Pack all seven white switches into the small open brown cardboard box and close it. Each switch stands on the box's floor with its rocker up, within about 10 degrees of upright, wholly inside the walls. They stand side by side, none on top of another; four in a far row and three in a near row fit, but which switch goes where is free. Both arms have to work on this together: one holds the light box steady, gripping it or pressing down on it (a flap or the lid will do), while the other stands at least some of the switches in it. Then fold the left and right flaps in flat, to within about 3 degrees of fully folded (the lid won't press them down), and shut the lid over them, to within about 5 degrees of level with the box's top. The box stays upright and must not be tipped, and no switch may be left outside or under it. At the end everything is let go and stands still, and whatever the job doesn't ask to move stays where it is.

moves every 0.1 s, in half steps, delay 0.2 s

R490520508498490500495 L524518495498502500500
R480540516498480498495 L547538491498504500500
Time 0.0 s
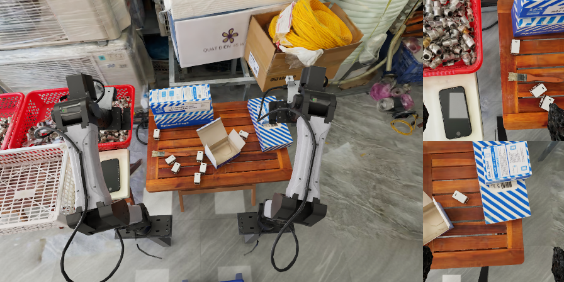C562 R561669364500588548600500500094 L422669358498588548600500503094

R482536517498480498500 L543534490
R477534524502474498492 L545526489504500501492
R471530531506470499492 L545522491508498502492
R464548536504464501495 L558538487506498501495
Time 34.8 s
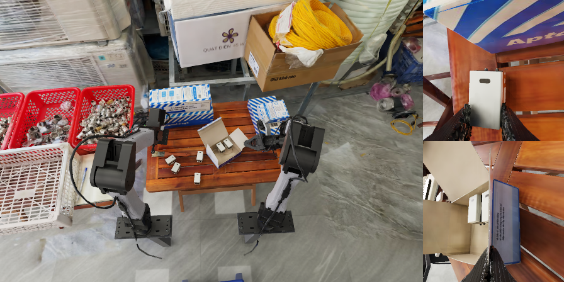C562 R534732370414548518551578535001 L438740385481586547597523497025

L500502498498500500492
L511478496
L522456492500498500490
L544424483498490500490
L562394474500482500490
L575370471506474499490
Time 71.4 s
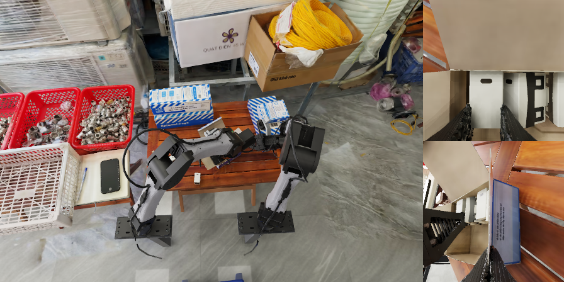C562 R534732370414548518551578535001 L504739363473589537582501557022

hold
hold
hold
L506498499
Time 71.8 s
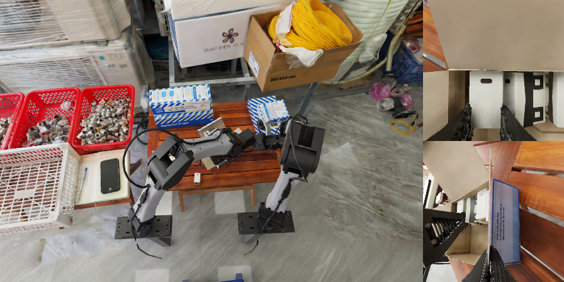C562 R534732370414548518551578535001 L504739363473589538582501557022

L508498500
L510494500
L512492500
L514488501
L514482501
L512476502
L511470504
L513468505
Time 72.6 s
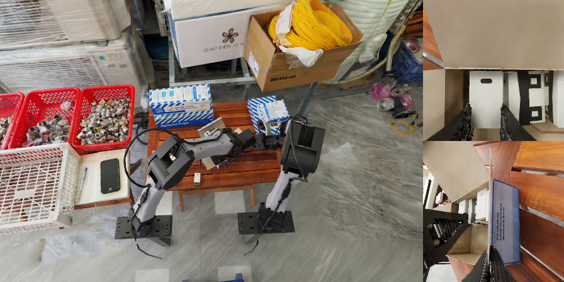C562 R534732370414548518551578535001 L504740363473589537582501557022

L513466505
L513466507
L513466505
L515466507
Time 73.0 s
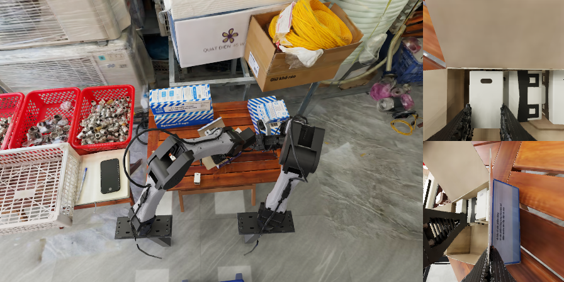C562 R534732370414548518551578535001 L505738363473589537582502557022

L515466507
L511470504
L509474504
L511476504
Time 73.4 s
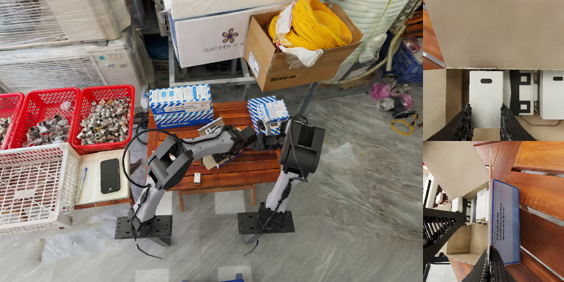C562 R534732370414548518551578535001 L505736363474589537582501557022

L511476504
L511478504
L511478504
L509482504
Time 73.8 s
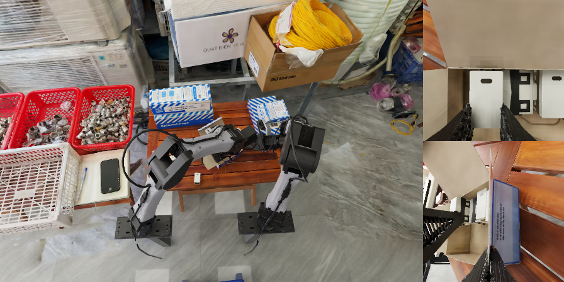C562 R534732370414548518551578535001 L505735363473589536582502557022

L509490504
L507494504
L507498504
L507498504
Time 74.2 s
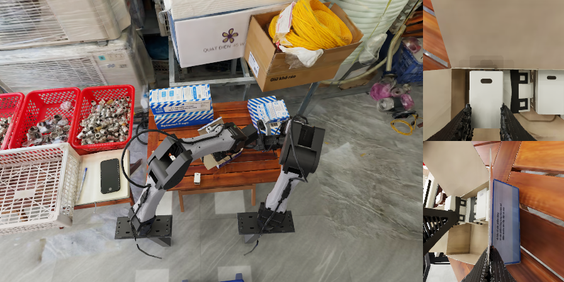C562 R535732370414548518551578535001 L506733363473589536582502557022

L507498504
L505498503
L505500503
L505500503
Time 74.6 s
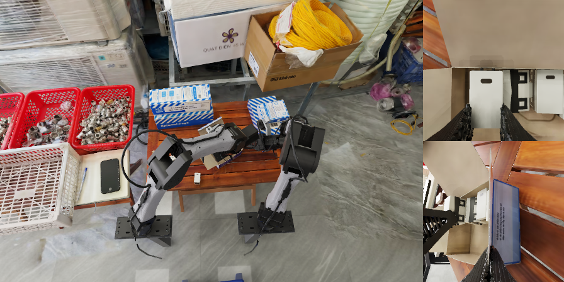C562 R535732370414548519551578535001 L506733363472589537582502557022

L505500503
L505500503
L505500503
L505500503
L505500503
L505500503
L505500503
L507500506
L511500506
L513502507
L511502506
R496500499 L511502506
L511500506
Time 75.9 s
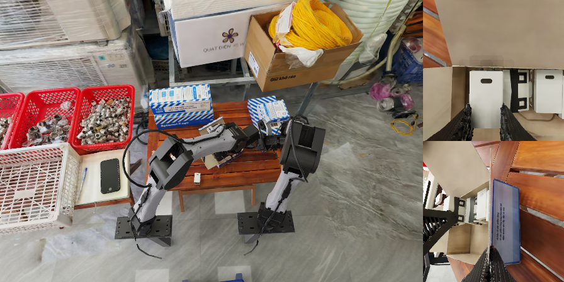C562 R535732370414548519552578534001 L507733364472589537582502557022

L511498506
L509500506
L511498506503502495500
L513496507503502495500
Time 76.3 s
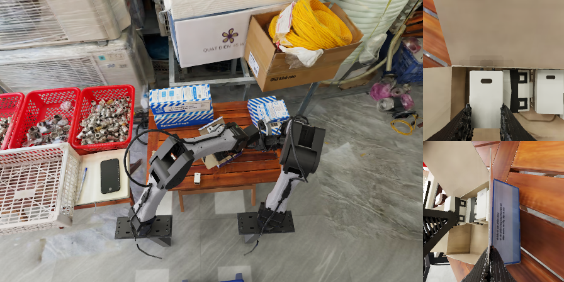C562 R535732370414548519552578535001 L507733364472589536582503557022

L513494507
L515492507
L516490509
L520488510
L522490511503502495500
L522490513503500495500
L524494513503500495500
L509504504
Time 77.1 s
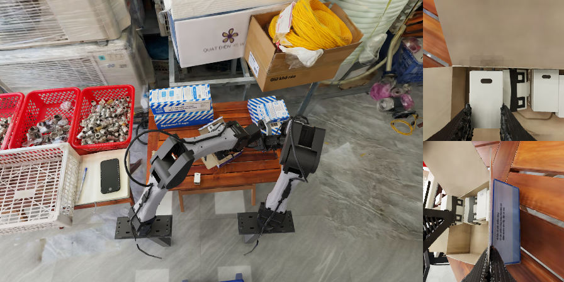C562 R535732370414548519552578535001 L512730367477588541582495556022

L467518481489500516500
L448524473483498523500
L443522470483498525500
L441522469480498527500
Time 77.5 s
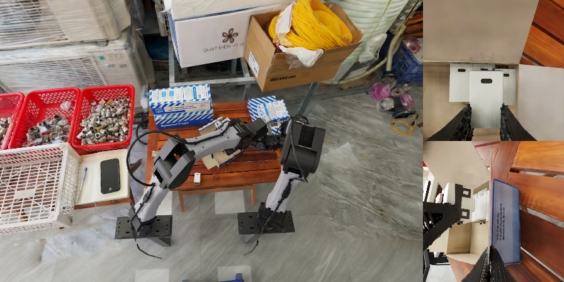C562 R535732370414548519552578535001 L519728370485588546582485555022

L441522469480500527500
L441520469480500527500
L437520467480500527500
L439520467480500527500
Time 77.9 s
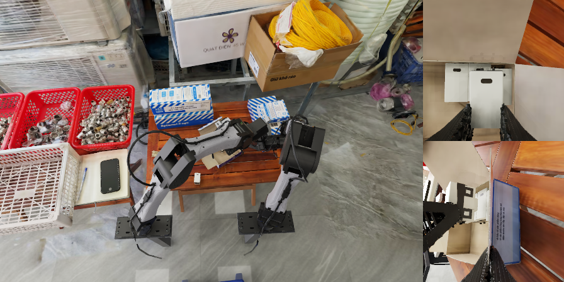C562 R535732370414548519552578535001 L519728370485588546582485556022

L439520467480500527500
L442520466480500527500
L446518466483500525500
L453516472485500521500
L464510478488500518500
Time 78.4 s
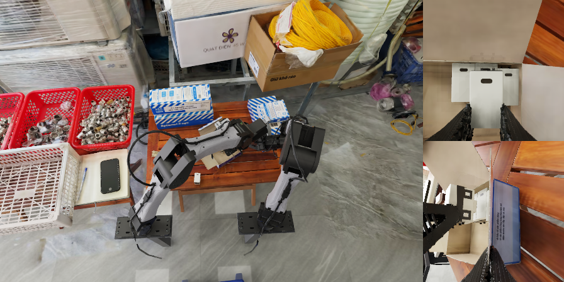C562 R535732370414548519552578535001 L517730369481588543582490556022

L475504485491500513500
L483500492494500507500
L491498496
L496498501
